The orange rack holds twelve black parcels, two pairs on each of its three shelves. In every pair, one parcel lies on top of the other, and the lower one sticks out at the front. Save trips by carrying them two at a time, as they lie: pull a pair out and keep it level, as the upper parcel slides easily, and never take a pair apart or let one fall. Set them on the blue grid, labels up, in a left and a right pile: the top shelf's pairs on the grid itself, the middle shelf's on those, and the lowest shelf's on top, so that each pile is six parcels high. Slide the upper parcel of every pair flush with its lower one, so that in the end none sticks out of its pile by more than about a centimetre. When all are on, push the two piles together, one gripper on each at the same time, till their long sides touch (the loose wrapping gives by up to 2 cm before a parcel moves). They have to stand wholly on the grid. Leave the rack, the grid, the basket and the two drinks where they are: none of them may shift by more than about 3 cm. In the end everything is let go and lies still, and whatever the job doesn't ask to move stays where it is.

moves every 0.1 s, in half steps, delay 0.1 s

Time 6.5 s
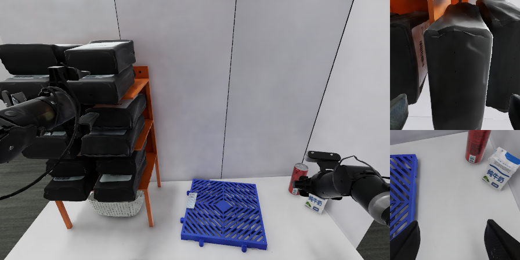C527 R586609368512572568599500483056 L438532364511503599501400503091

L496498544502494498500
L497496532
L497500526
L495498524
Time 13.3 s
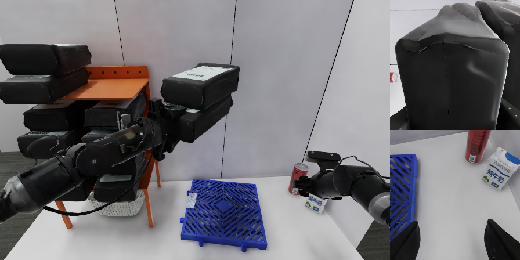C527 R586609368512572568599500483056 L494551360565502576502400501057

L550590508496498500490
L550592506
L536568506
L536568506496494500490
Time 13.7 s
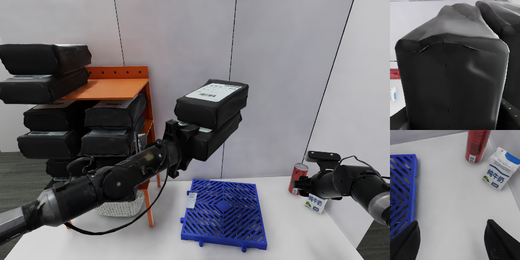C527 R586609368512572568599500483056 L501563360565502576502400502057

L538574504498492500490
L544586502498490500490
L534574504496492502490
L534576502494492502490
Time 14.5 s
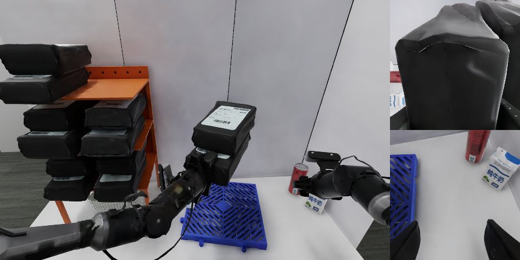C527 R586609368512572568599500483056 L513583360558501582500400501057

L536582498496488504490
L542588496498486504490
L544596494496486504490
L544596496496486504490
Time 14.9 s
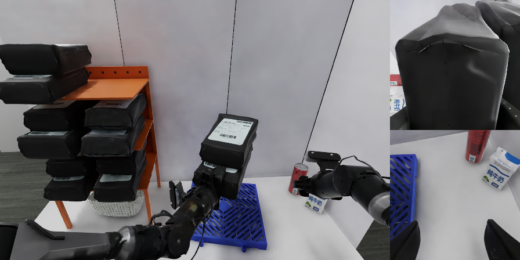C527 R586609368512572568599500483056 L518593359553501585501400501057

L544590496498484502490
L530564497498488502490
L530564497498488502490
L532570497500488502490
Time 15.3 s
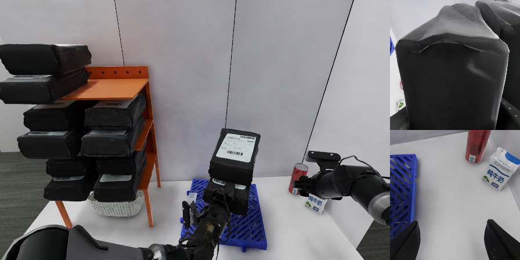C527 R586609368512572568599500483056 L525605358547502588501400502057

L540582498500488502490
L530570495498492502490
L530572495496492502490
L532574495496490502490
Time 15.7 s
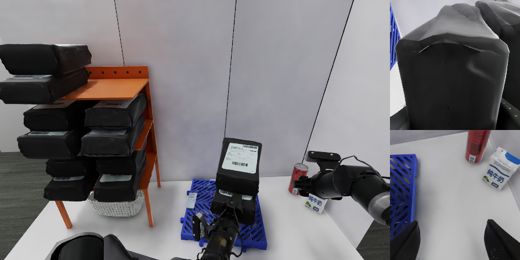C527 R586609368512572568599500483056 L531616357542502591501400501057

L538582494496488502490
L528570493496492504490
L528574491494490506490
L528574493494490506490
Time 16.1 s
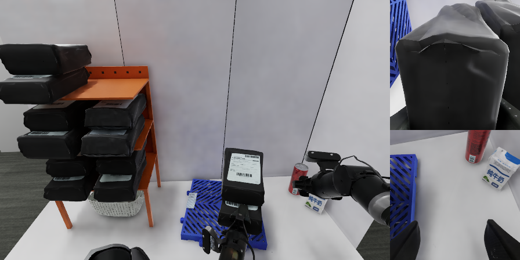C527 R586609368512572568599500483056 L536626357537503593501400503057

L528574493494490506490
L524570491494492508490
L516552493496494508490
L512544495496496506490
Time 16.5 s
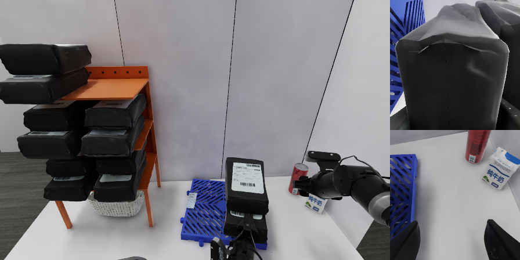C527 R586609368512572568599500483056 L540634356532505595501400505057

L512538497494496504490
L512538497494496504490
L512538495494496504490
L510538494494498506490
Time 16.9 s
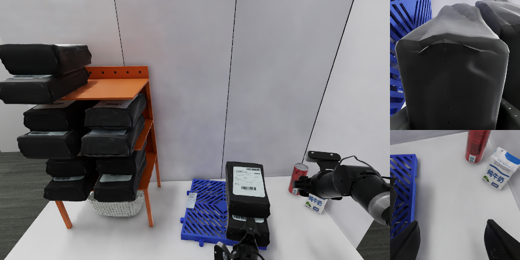C527 R586609368512572568599500483056 L542639356529506596500400507057

L510536494494498506490
L508534494494498506490
L510534494494500504490
L508530494496500504490
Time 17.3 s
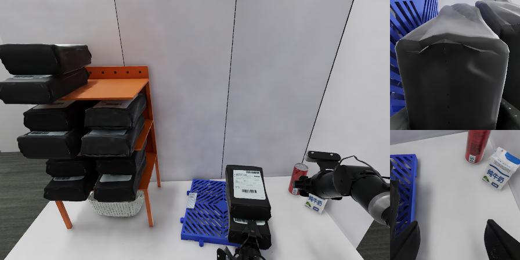C527 R586609368512572568599500483055 L543641356527508596500400508057

L506526494496502506490
L504522494496502506490
L502520494498502506490
L504518496498502506490
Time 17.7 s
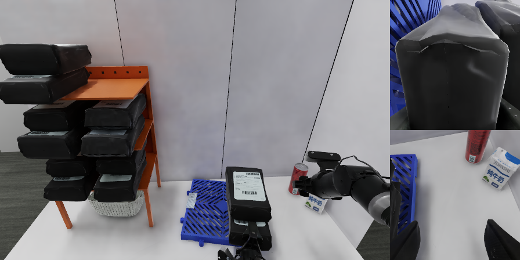C527 R586609368512572568599500483055 L543642356527509596500400509057

L504518494498502506490
L504516496
L502512496
L502508498
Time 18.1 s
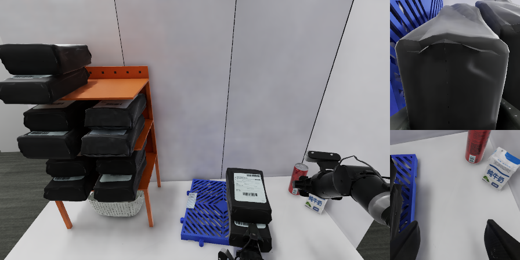C527 R586609368512572568599500483055 L544644355527509596502400509057

hold
hold
hold
hold
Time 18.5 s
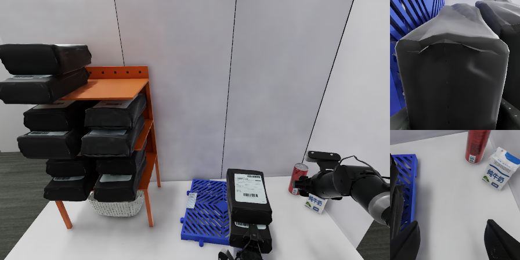C527 R586609368512572568599500483055 L544644355527510596502401510057

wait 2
L502508500
L504516500500502500490
L506520500
L506520500500504498490
L506516500
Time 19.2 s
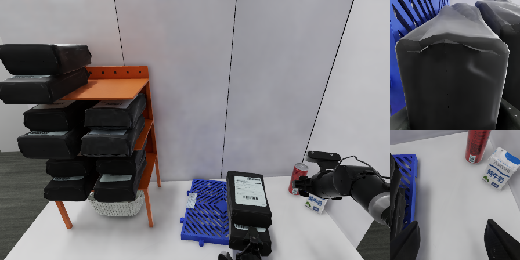C527 R586609368512572568599500483055 L544648355527511596504401511057

L506514500
L504514502496502502521
L504518502490502508521
L502526502482502509525
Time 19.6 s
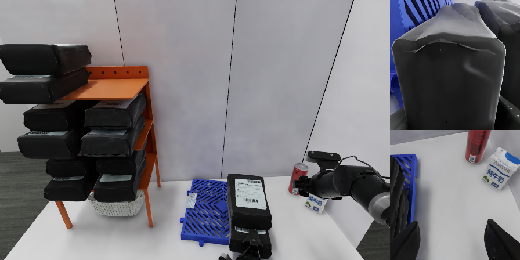C527 R586609368512572568599500483055 L545650355528512595504401511075

L500534502476502509510
L498528502480500505519
L498516504486500501516
L496514504490500500508
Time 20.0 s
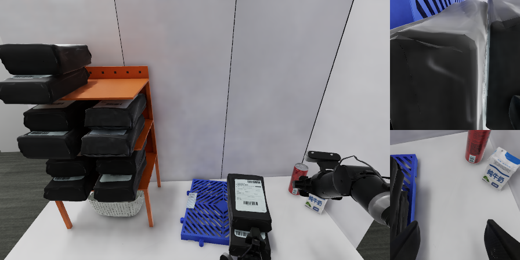C527 R586609368512572568599500483055 L545652354528519594508402518095

L496514504492500500500
L496514504494500500500
L496514504494500500500
L492512490494500500500
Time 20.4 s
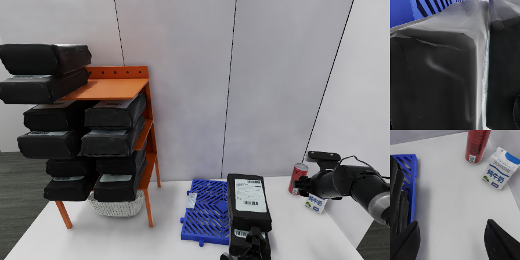C527 R586609368512572568599500483055 L545652354529520594508402519099

L489510475
L484506457494494500500
L487504441494490500500
L487500437494488502500
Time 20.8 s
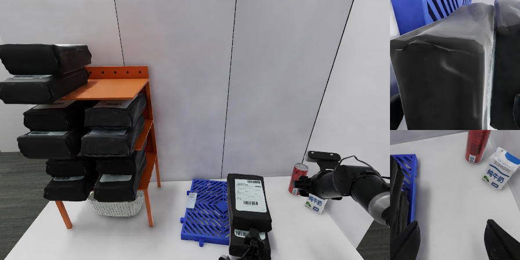C527 R586609368512572568599500483055 L544653351527524593508403522099

L490500456498492502500
L488500465498492504500
L487502471498492504500
L487502469498492504500
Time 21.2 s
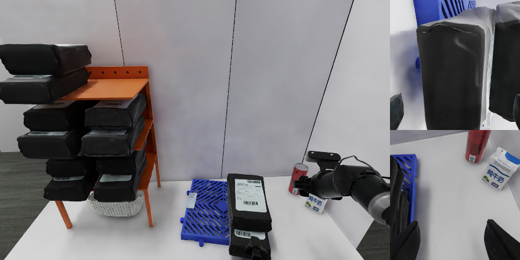C527 R586609368512572568599500483055 L542653344522526594506404526099

L491500472500494504500
L491500474500494504500
L491498476
L493498476500496502500
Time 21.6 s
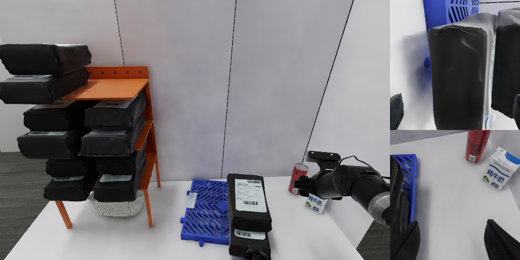C527 R586609368512572568599500483055 L541653340519528594506404527099

L493496476500496502500
L495500482
L495500488
L496500492
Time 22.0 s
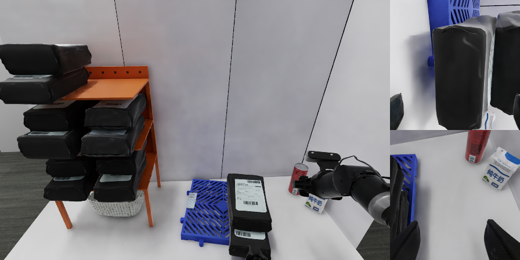C527 R586609368512572568599500483055 L541652338517528594506404528099

L498500494
L498500494
L498500494
L498500494
L498502496
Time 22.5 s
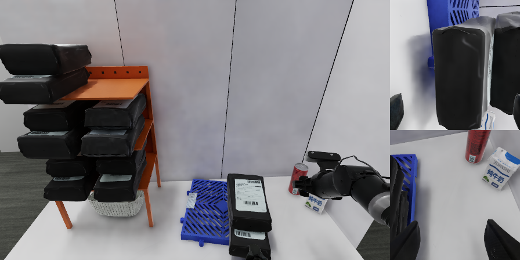C527 R586609368512572568599500483055 L541652338517528595506404527099

L498502498
hold
hold
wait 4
L500500500508512542460
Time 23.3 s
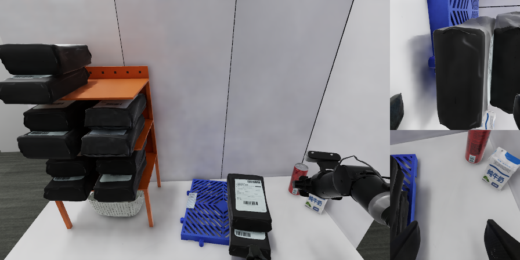C527 R586609368512572568599500483055 L541652338517528595507404527099

L500500500514524585460
L500500500521532617473
L500500500522536629492
L500500500522536631500
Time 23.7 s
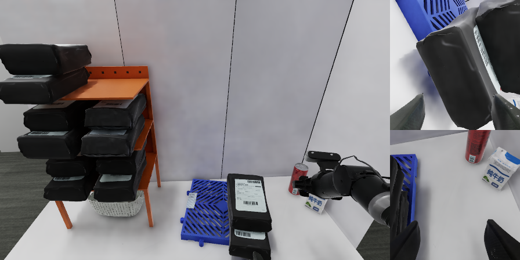C527 R586609368512572568599500483055 L540652338517528594559420513058

L502500500522536631500
L502500500522536629500
L504498500522538629500
L505506514518524587500
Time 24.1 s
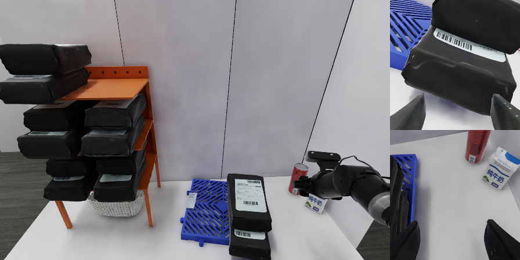C527 R586609368512572568599500483055 L540653337516529594598482489058

L509512530514512543500
L510512546512504509500
L510510554514502501500
R481506519500494502500 L511504561514502497500
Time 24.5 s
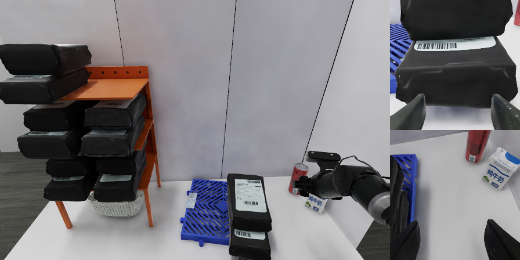C527 R586609368512572568599500483055 L540655342516526595598503483058

R462510540500488502500 L513502561516502495500
R445514558502482502500 L514500555514502495500
R433514565504480502500 L512500549512500495500
R431512567504480502500 L510500544510500494500
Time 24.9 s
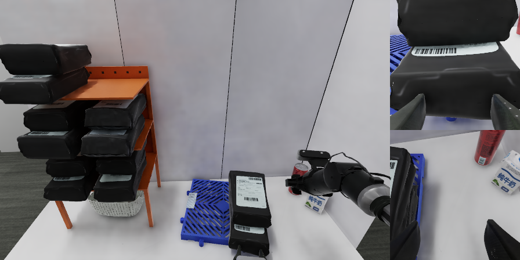C527 R580612375507573568600500490055 L542655349517519597598504482058

R450506548504486500500 L507500532508500494500
R450506546504488500500 L504500534508500496500
R444506551504486500500 L506500536508500496500
R435510561504482500500 L506500542510500494500
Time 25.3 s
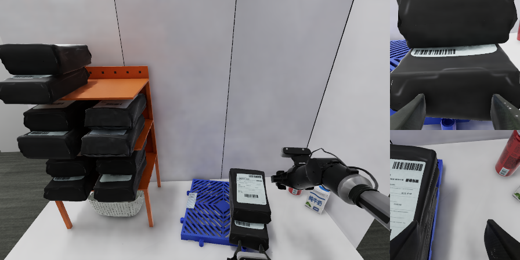C527 R573614382502573568600500497055 L543655353517516597598503482058

R452506544504486500500 L504500534508500496500
R450510544504488500500 L504500536508500496500
R444512547502486500500 L504500538508500496500
R436514553502486500500 L506500538510502496500
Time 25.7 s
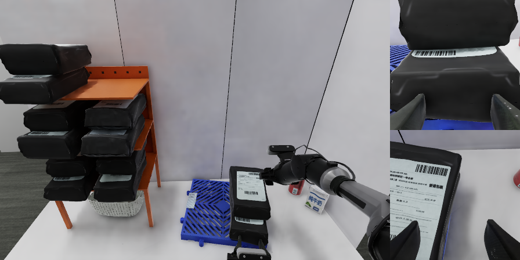C527 R564617391496573568600500506055 L544655358517511598598502483058

R450512542502488500500 L504500534508502498500
R458514532502490500500 L505500532506502498500
R465514528504492500500 L505502528506502498500
R467514525504494500500 L505502526506502498500
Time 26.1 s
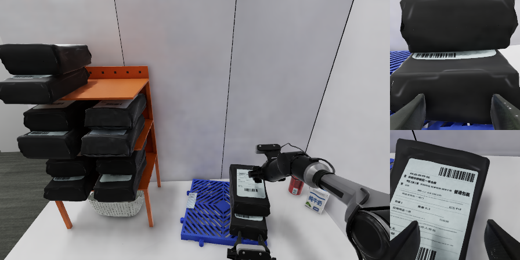C527 R557621397493573567599500511055 L544655361517507598598502483058

R471512521504494500500 L505502524
R475508519504494500500 L503502522
R479506517 L503502520502502498500
R479504515 L503504520
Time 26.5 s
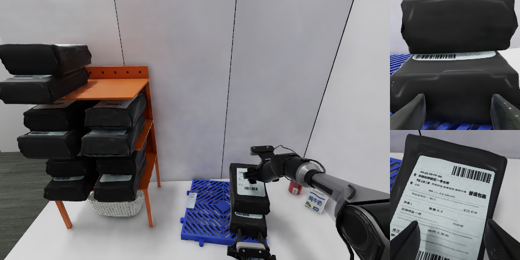C527 R555623399491573567599500513055 L545655363517506598598503483058

R479504513 L503504520504502498500
R479502513502496500500 L503504518
R481500511 L503504518
R486498507 L503504514
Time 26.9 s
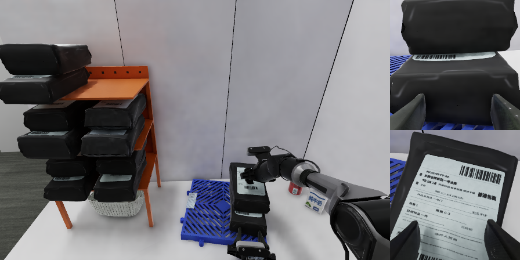C527 R552625401491573567599500514055 L545655364517504598598502483058

R488498503 L501504514
R492496502 L501504512
R492494502 L501504512
R492494502 L501504512
R492494502 L501504512
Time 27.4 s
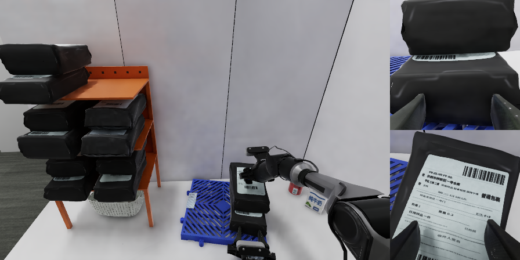C527 R552625401490573567599500514055 L545655365517504598598503483058

R494494502 L502504510
R496494502 L502502506
R498496502
hold
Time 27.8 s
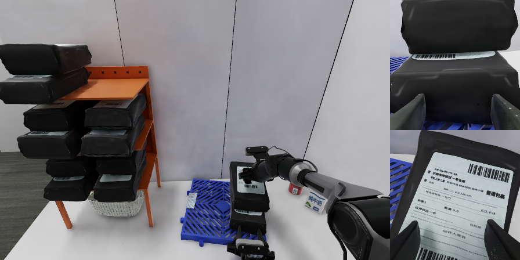C527 R551625401490573568599500515055 L545655366518504598598503482058

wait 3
R500522500500496500500
R500544500500494500500
R500552498
R500552496
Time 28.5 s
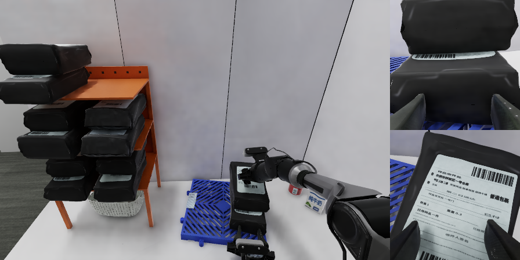C527 R550628402488572569598499518055 L545655366518504598598503482058

R504534496
R506522496
R506522494
R506522492
